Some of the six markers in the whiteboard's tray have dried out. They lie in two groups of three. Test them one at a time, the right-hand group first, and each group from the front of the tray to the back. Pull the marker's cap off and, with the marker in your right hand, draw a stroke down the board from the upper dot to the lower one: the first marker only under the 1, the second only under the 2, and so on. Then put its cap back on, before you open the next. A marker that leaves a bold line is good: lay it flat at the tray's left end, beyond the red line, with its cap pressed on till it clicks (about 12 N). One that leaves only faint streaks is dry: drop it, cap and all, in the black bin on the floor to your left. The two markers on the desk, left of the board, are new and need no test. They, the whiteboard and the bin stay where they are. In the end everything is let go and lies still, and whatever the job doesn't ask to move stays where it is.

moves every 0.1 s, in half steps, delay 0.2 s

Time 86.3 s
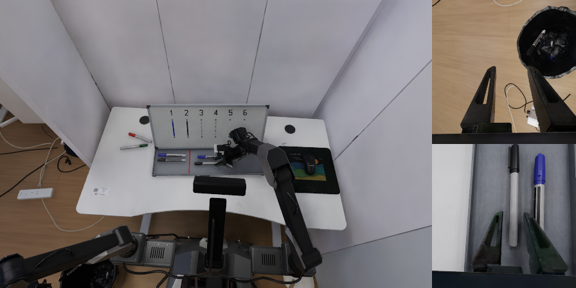C559 R505758379429571499498499600025 L333769254459580543590545502037

R503506501 L500456577508524503500
L500438603509532505500
R503502501498500501475 L508430619510536505500
R503502501500500500475 L515428625511538506500
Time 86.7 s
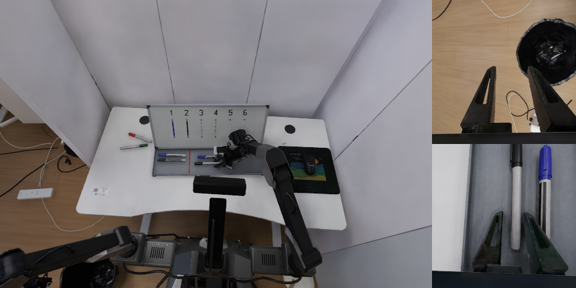C559 R504761378429571499498499600025 L334765263463578550590544497037

R503504501500500500488 L526432627511538506500
R503502501500500500488 L534434626511540506500
R503480501500500500488 L544438624511540506500
R503458501 L551442624514540508500
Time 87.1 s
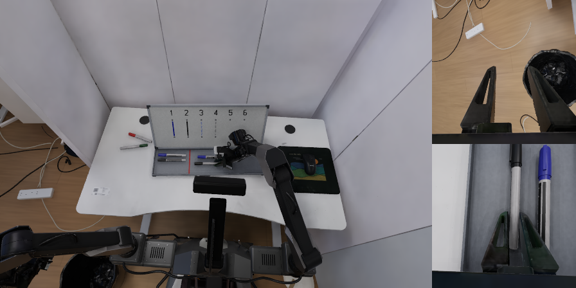C559 R504761379429571499498499600013 L338753287475572564586548480037

R501424491484512502490 L562446624514540508500
R496392489472522506490 L569450621511540506500
R494386474467526509490 L578454618511540506500
R493396460462528508490 L583456613514542508500
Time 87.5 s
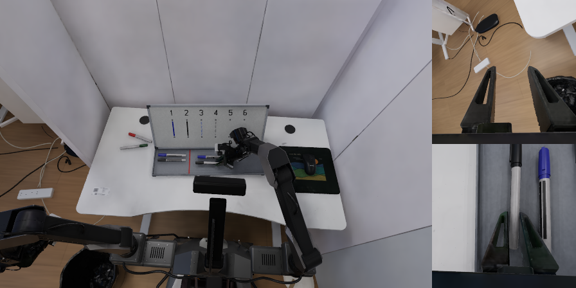C559 R506754377430571496504510599013 L348743309490565575577553465037

R496416450466522507490 L590460609514542508500
R495434448472518506490 L595462607514540508500
R497456460482512503490 L603466604514540508500
R495468472491506504490 L610468599514542509500
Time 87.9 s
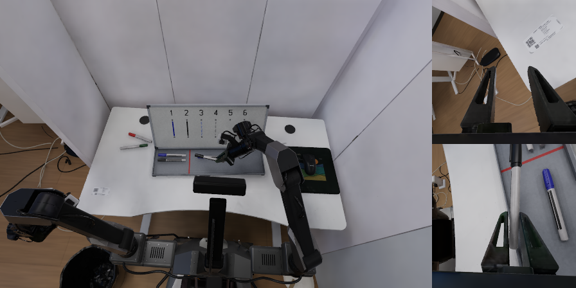C559 R506736370426567493523535591013 L364735330508558581565559452037

R494482485 L616472592514544509500
R494490491 L622474587514544509500
R495492498 L628478581516544507500
R495492498 L632480575516544509500
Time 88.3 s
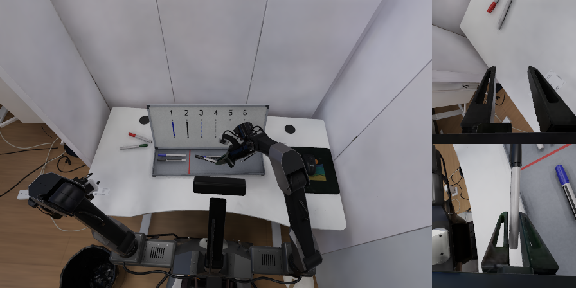C559 R506732366425565492527542587013 L383731349526551582551565444037

R495492498 L636484567516544507500
R495492498 L641486563516544507500
R497492499 L643492553516544507500
R497496499 L647496547517546504500
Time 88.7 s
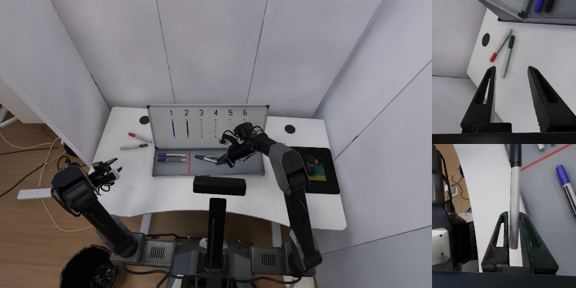C559 R505731366425565492527542587013 L406727363544544578534572440037

R500498500 L650500538514544503500
L652506531512544504500
L654508519511544502500
L652512516511544502500
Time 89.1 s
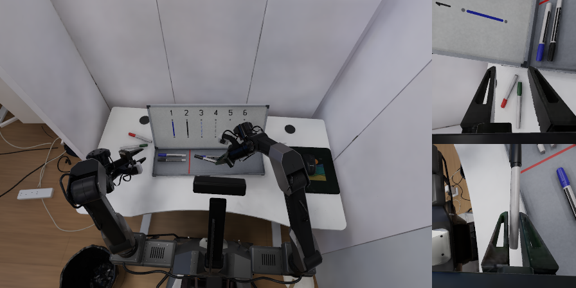C559 R505731366424565492526542587013 L431725373562538569514581443037

L649514508512544504500
L648514500512542504500
L626512492510536503500
L605512489509530501500
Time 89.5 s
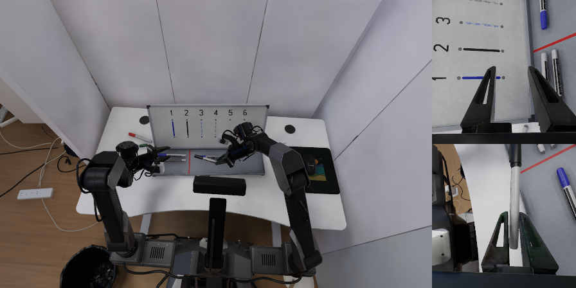C559 R505731366424565492526542587013 L458727376577535554498585448037

L572508491507520502500
L548508492505514502500
L524502495503508501500
L512500497
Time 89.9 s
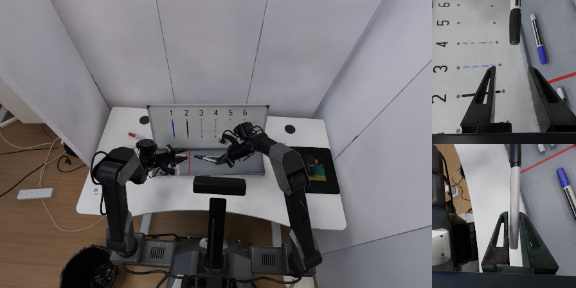C559 R505731366424565492526542587013 L474729375584533543489587453037

L506500500
L506500498
L506498498
L506498498
L504498500
hold
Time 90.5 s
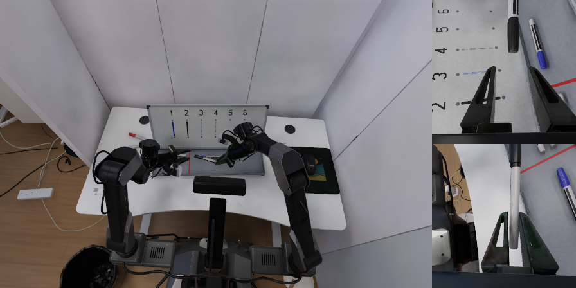C559 R505731366424565492526542587013 L477729374585533541487588454037

hold
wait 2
L528504494
L555510487501502504500
L557508482
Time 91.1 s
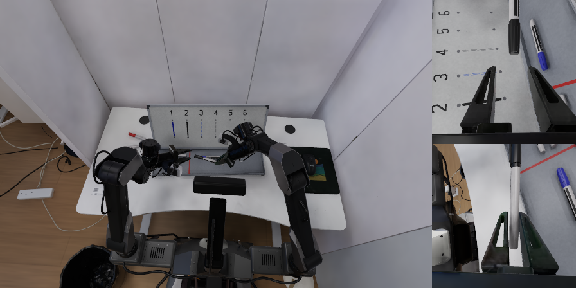C559 R505731366424565492526542587013 L478729375585533541487588455037

L545504482
L525498492499500498487
L514498497499500498487
L504500499500500500468
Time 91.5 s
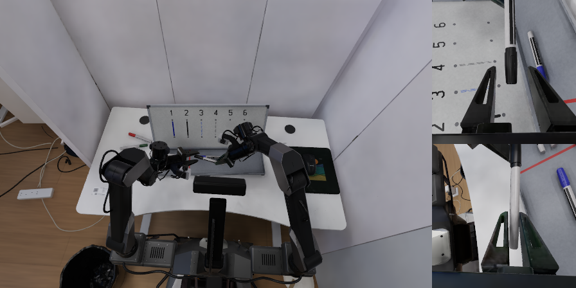C559 R505731366424565492526542587013 L487731372585535540485588455034

L500500500500500500474
L501500502500498500486
L498500501499498498486
L498500501500500500486
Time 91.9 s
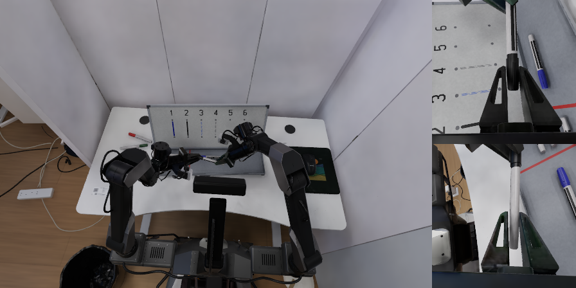C559 R505731366424565492526542587013 L488730372585534540485588455015

R507500497 L491500504
R515500494 L483500507
R517500493 L474500510
R520500496 L465502516
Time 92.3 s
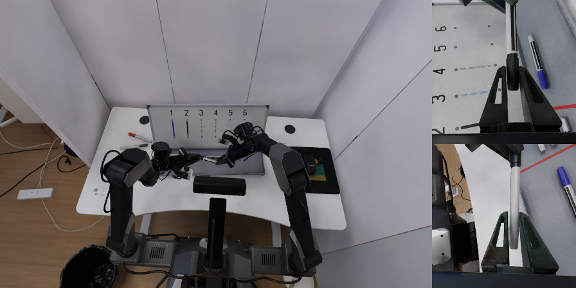C559 R505731365424565491526542587013 L488730371586534539485588455014

R523500498 L453504523499490503490
R527502498 L441506530499488503490
R532500498483520505490 L427498537500486504490
R518494497472534517490 L438484522
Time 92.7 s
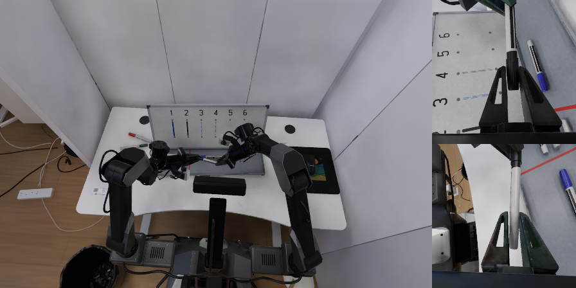C559 R507730365423564492525541588013 L485730372587533536485588456014

R517490500471538520490 L455478518
R521490505471540520490 L467480515
R519486510474540521490 L483490507
R519484510473538519490 L491494504
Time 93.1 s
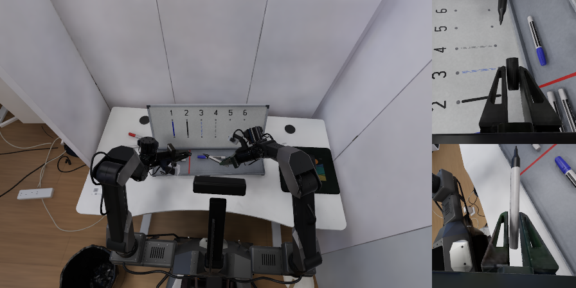C559 R511728365416554499538561570013 L475729375585535539485587454015

R519480516471538520490 L496498501
R520478522472540522490 L496498501
R521478531474540521490 L496498501
R522476534473540519490
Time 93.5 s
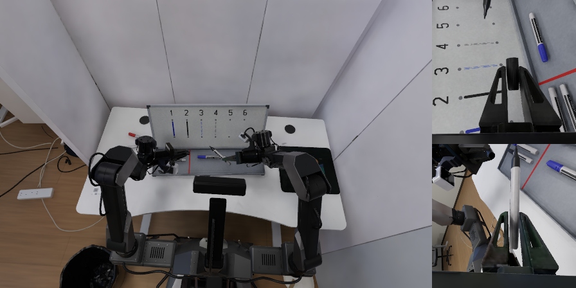C559 R514724368410542513544580541013 L474728376585535540485588454015

R523472543473540519490
R525468546474540521490
R527468554475540518490
R529468557475540518490
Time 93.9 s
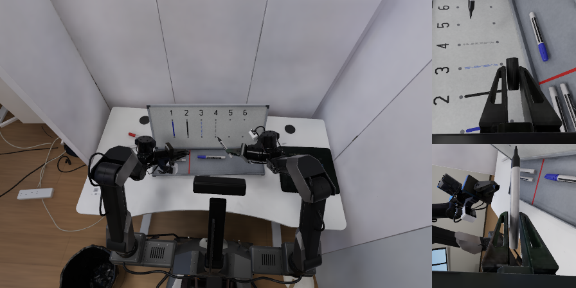C559 R517719375411533530537592509013 L473728376585535540485588454015

R525470553479532517490
R523470547485526512490
R521480537494516507490
R519488527
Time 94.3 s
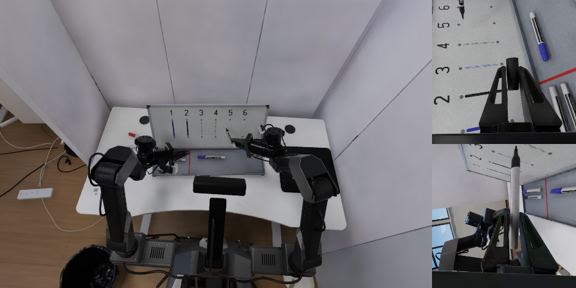C559 R522714385416530546524595482013 L473728376585535540485588455015

R512498515
R505502507
R501504502
R501504502
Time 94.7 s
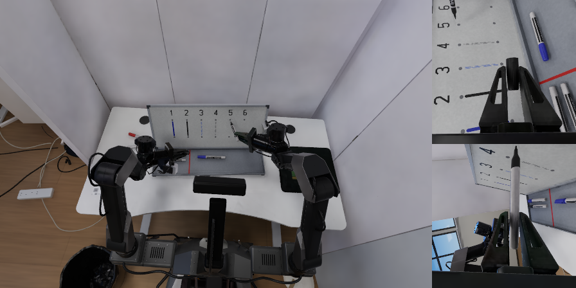C559 R525710389419529551522596481013 L473728376585535540485588455015

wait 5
R501504513
R501508523
R499510526
R500510522
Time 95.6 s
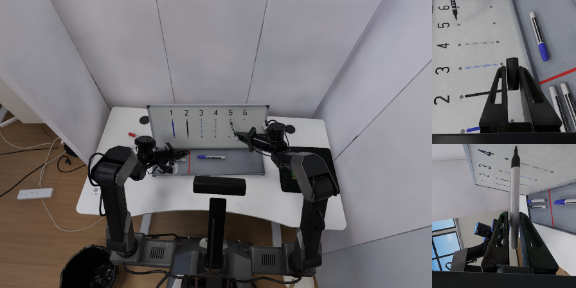C559 R525711391419529550522596480013 L473728376585535540485588455015

R500510511
R503514501
R503534490
R502552484
